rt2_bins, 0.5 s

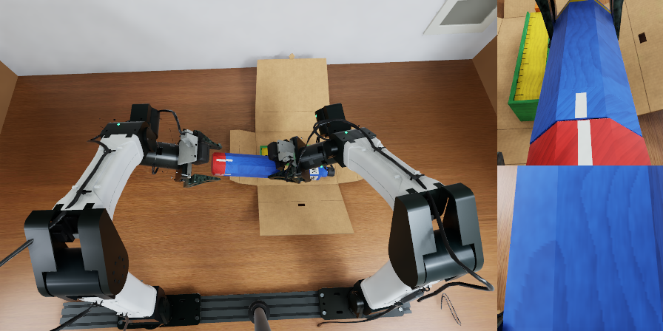R 329 -45 124, 0 85 -52, 100 0 -1, 53. L 328 93 167, 0 -89 -46, -99 5 -10, 77. Camera 68 20 797, 37 -1 -93, -4 -100 -1

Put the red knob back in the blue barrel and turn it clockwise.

0 132 133 129 103 132 136 224 124 140 132 173 139 159 57
